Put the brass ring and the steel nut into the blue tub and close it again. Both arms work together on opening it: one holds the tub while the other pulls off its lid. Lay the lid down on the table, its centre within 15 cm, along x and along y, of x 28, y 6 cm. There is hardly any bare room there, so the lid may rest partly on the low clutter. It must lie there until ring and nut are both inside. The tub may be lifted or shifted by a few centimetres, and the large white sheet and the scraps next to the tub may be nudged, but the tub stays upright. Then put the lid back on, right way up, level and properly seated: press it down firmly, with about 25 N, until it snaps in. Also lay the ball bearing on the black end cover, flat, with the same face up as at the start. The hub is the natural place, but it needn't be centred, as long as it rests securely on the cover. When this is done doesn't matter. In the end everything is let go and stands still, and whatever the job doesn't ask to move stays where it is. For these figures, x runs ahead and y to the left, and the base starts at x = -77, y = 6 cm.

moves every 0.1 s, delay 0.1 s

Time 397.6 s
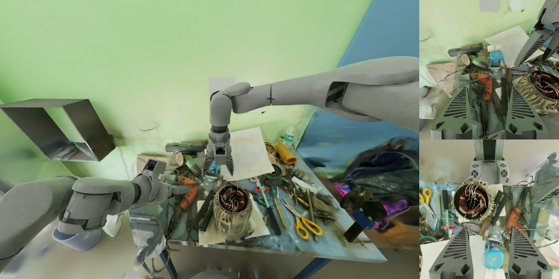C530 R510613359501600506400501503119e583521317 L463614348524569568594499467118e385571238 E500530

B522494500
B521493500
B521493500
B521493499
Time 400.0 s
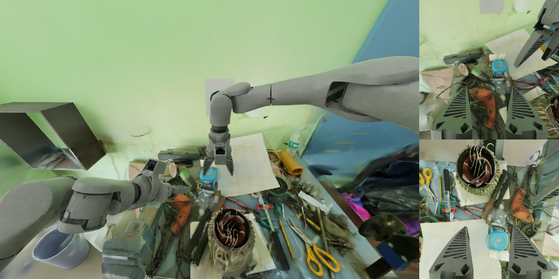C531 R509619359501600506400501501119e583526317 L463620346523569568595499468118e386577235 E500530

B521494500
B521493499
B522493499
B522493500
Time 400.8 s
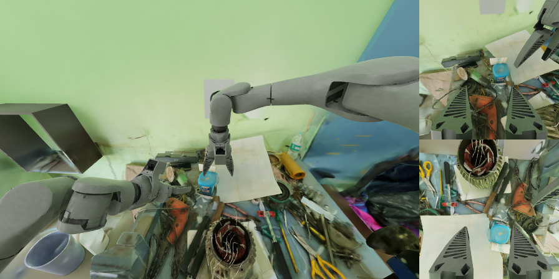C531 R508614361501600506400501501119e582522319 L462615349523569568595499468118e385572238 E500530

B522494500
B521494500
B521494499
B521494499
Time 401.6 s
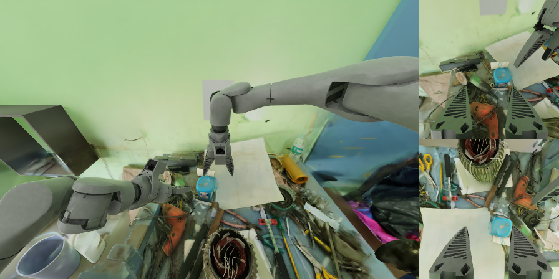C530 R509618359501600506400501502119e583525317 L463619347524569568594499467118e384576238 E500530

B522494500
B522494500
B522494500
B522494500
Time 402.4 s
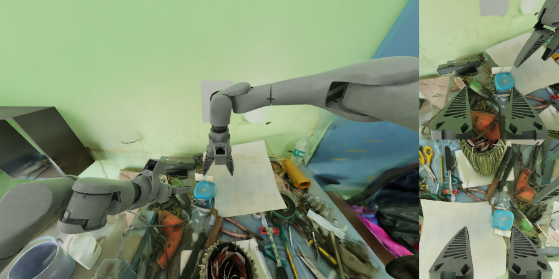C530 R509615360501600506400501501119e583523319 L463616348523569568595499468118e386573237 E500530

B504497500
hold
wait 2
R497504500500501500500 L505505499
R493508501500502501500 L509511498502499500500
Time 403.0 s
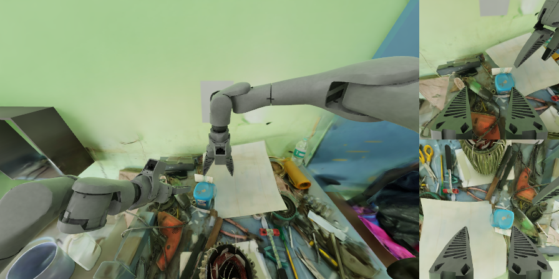C530 R512618360501600506400501502119e585526319 L466620348523569568595500468118e389577237 E500530

R485518504500505501500 L520522496505497499500
R479526506499506500500e475498505 L532533491507496497500e518522473
R472532505499507500495e466499506 L539539487507496495492e517517471
R467528509501508500495 L540543486508496496492
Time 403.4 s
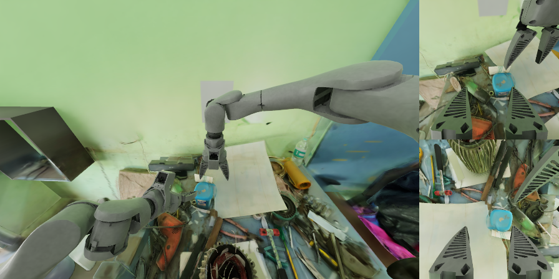C530 R506627362500600505400500508118e580528320 L473629348520563575596502472117e395585232 E500530

R471526507501507500495 L538542486507496496493
R477527502499505500500 L533538488507496497500e523520484
R484519501499504500500e479501500 L520525493504497498500e520517487
R490513500e484493500 L511515497502497498500
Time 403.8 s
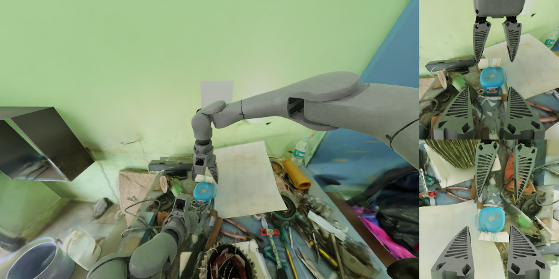C530 R496636365501600505401500517112e569531322 L486644343519555582597501477108e401591225 E500530

R494501503 L505506500
R497498502 L502502500
R499500501
hold
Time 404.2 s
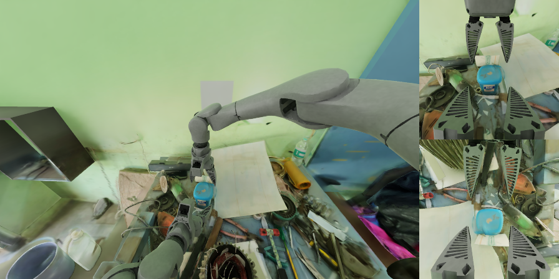C530 R494638365501600505402500518112e565530322 L489646343518554582598500479108e404594224 E500530

hold
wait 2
R500503499 L500504505
R500506499 L501508509
R500513499 L504516518
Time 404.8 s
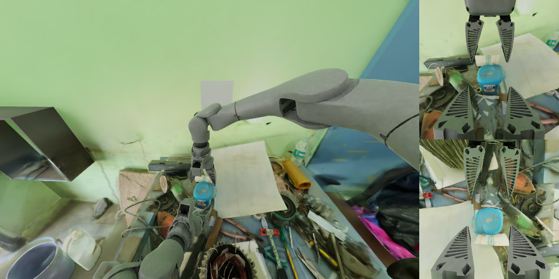C530 R494638365501600505402500518112e565530322 L488648344517554583598500479108e405595225 E500530

R500518500e495502500 L506522525
R501521500e494503500 L505524530
R498518500 L505523532
R498517500 L505519528
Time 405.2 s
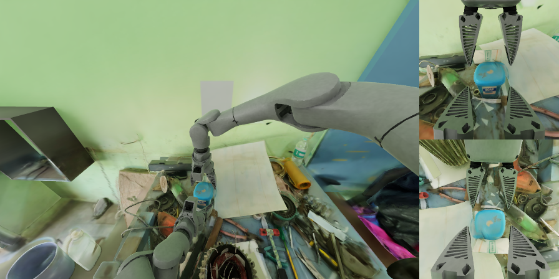C530 R494645365501600505402500518112e563532322 L490657353517554582598500479108e409599231 E500530

R500517499 L505515524
R500514499 L504510517
R500512500 L503506513
R501509500 L503503509
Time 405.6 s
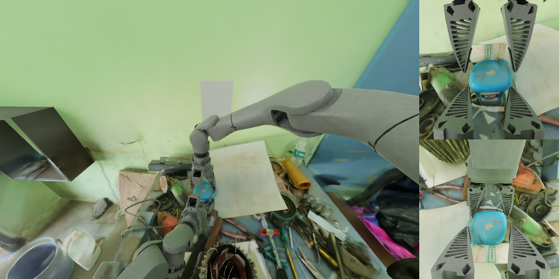C530 R493650365501600505402500518112e562535322 L492663361517554583598500479108e412602236 E500530

R501507500 L502502506
R500504500 L502501503e503502497
R500503500e497497500
R500502501500501500464e498496500 L501501498499501500463
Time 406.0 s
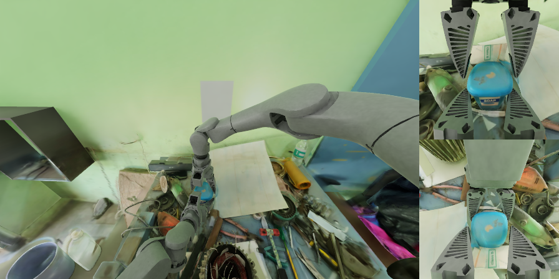C530 R494653364501600505402500518112e562536322 L492663363517553583598500479108e414603238 E500530

R499498502501500500464 L500502498499501500463
R500498502501500500475 L500502498500501500469
R500498501501500500475 L500502498500501500470
R500498502500500500475 L500501499500500500470
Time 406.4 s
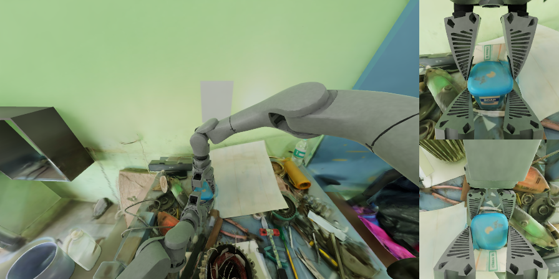C530 R494653364501600505402500518101e561535322 L493663363518553583598500479101e414603237 E500530

R499499502
R499499500 L500501499500500500473
R500498497 L500501499500500500478
R500497498 L499500500500500500480
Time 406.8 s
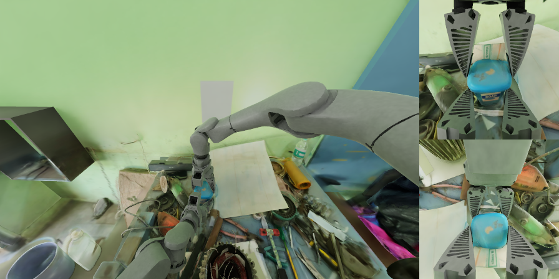C530 R494653365501600506402500519101e561535322 L493664363518553583598500478092e414603237 E500530

R500492499 L499499501500500500480
R500489499 L499499501500500500484
R500486499 L499499501500500500486
R500484499 L499499501500500500491
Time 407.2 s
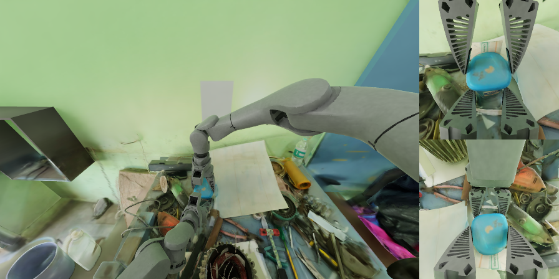C530 R494650365501600506402500519100e562533322 L493664362519553582598500478075e414603237 E500530

R501480498
R500500500 L500500500
R500500500
hold
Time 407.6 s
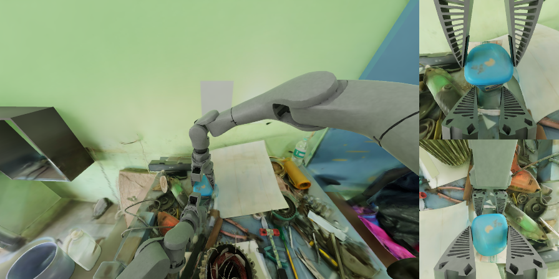C530 R493646365501600506402500519099e562530322 L492664362518553583598500478069e413603237 E500530

R501498499
hold
hold
L500500500500500500540
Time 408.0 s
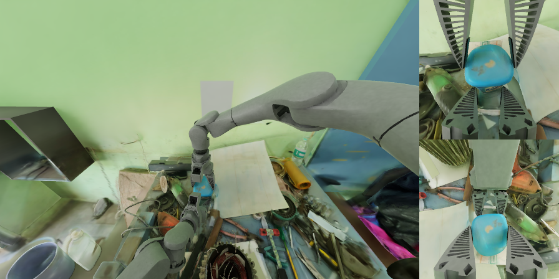C530 R493646365501600505402500518099e562531322 L492664362518553583598500478069e413603237 E500530

L500500500500500500540
L500500500500500500533
L500500500500500500514
L500500500500500500507
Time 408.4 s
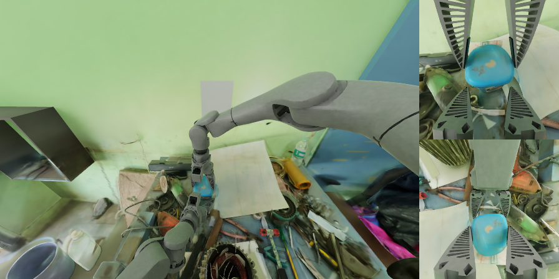C530 R494646365501600505402500518099e562531322 L492664363518553583598500478113e413603237 E500530

hold
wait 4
R500501500497503501490
R500503499495505502490
R501507498492508502490
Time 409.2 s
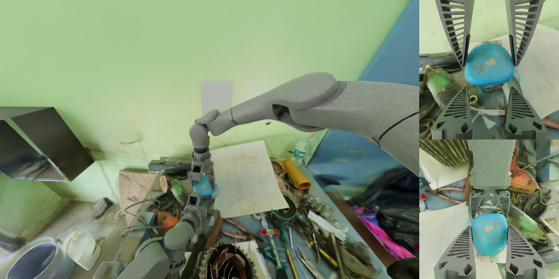C530 R493645365500600503402499521099e562532322 L492664363518553583598500478116e413603237 E500530

R501508497490509503490
R500509498490510503490
R500510497489510503490
R500510497489509503490
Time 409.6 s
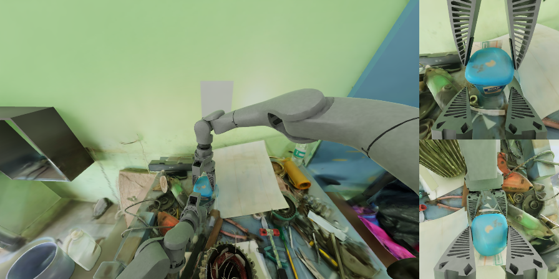C530 R494646365496599491406499533099e560540321 L492664363518553583598500478116e413603237 E500530

R500511496489509503490e482531492
R499511495491509503490e477533489
R498507500494506502490e482528489
R501510495493506502490
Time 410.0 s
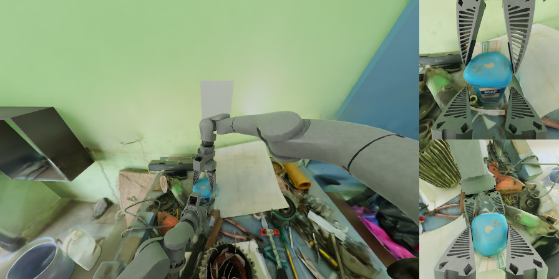C530 R493648365489597479411499545099e553552318 L492664363518553583598500478116e413603237 E500530

R502507498496503500490
R499503499
R500503499
hold
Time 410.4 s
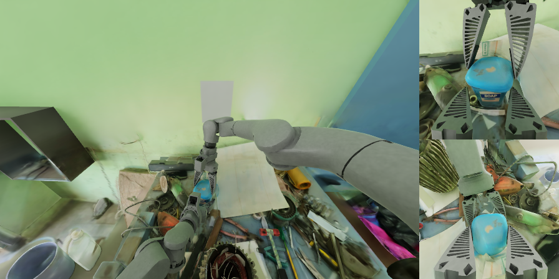C530 R494650364486596476413500549099e551555317 L492664363518553583598500478116e413603237 E500530

hold
R500502499
hold
R500502499500500500490
R500502499
R500504500
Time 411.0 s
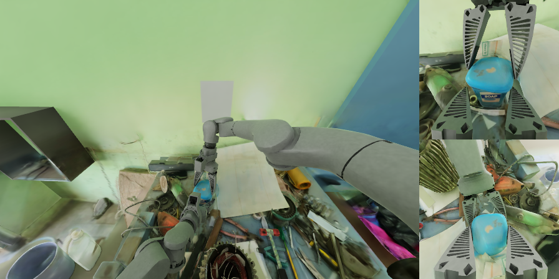C530 R494650364487596476413500549099e551556317 L492664363518553583598500478116e413603237 E500530

R500504501
R500506499
R500507498
R500506499
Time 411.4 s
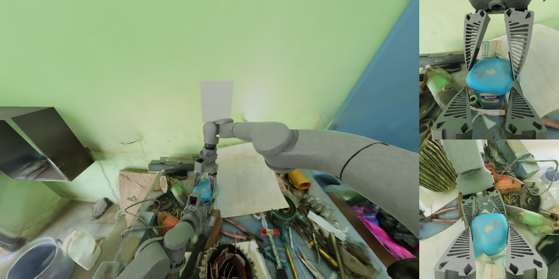C530 R494652364486596477413500550099e550557316 L492664363518553583598500478116e413603237 E500530

R500504499
R500503499499499500515
R500502499499499500515
R500502499499500499514
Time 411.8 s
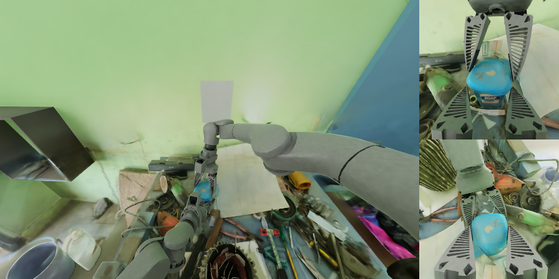C530 R494652364486596477413499549105e549559315 L492664363518553583598500478116e413603237 E500530

hold
hold
hold
hold
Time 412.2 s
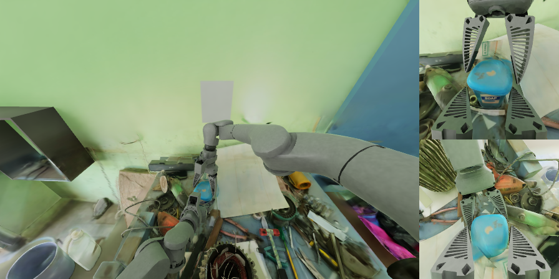C530 R494653364486596476413500549112e549559315 L492664363518553583598500478116e414603237 E500530

hold
L501501500500499500500
R500500500 L501501501500498500500
L502501502500497500500
R498500498504499498500 L501501502501497500500
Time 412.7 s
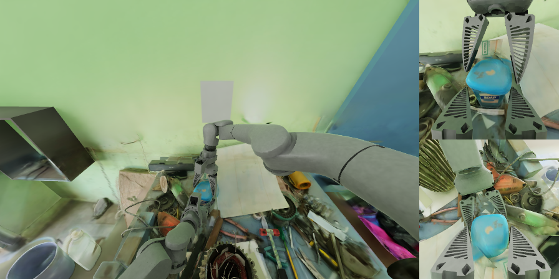C530 R494653364487596476413500549112e550557316 L493664362517554583598500480116e415604237 E500530

R497499496509498495500 L501501502501497500500
R501496493513498492500e530426518 L501501502500497500500
R502494493516498491500e516434509 L501501502500497500500
R502494493515498492500e503448503 L501501501
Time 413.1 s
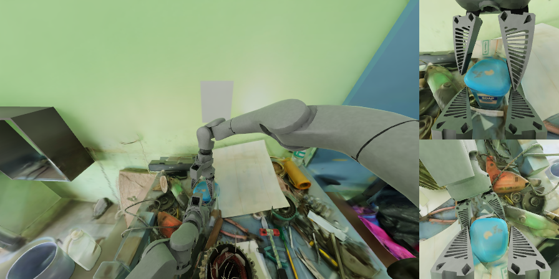C530 R491654361493599487412500548112e557541321 L493665363514553583599500483116e417606237 E500530

R501495494513498492500 L501501501500497500500
R501498497508499495500
R500500498503499498500 L501500502
R502501500
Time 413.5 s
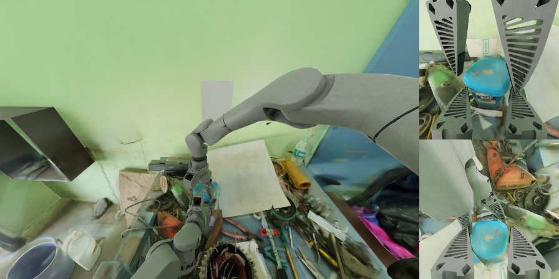C530 R491653360501600502411500546112e557527321 L494666363512554583599499486116e420607237 E500530

hold
Re503506501
Re503506501
R501503497
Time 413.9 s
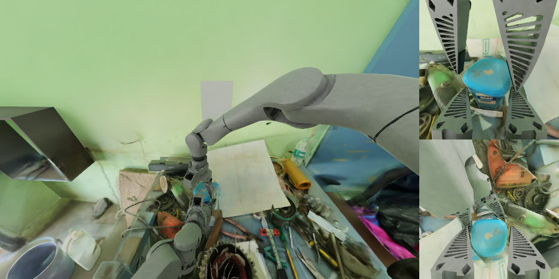C530 R491653360501600503411500546112e557527321 L494666363512554584599499486116e420607237 E500530

R501502498
hold
hold
hold
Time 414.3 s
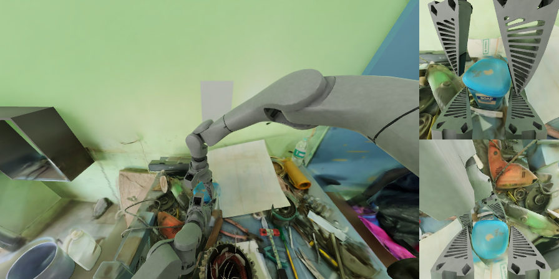C530 R492653360502600502411500546112e557528321 L494666363512553584599500486116e420607237 E500530

hold
hold
hold
R499500501
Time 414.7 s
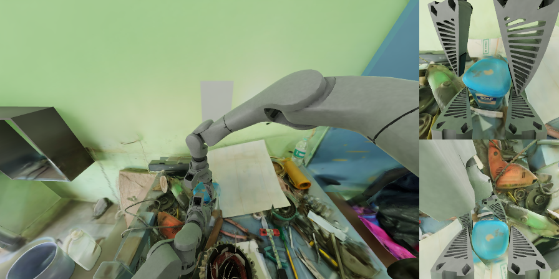C530 R492653360502600502411500546112e558528321 L494666363512553584599500486116e420607237 E500530

R499499501500501500500
R499498501500503500500
R498498501500504500500
R498498500500503500500
R498498500500503501500
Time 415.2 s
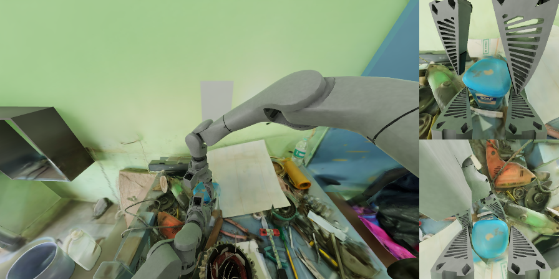C530 R491653360502600502413500549112e557529321 L494666363512553584599500486116e420607237 E500530

R499499500500502501463 L500500500500500500460
R499499501500501500463 L500500500500500500460
R499499501500500500479 L500500500500500500471
R498499501500500500480 L500500500500500500472
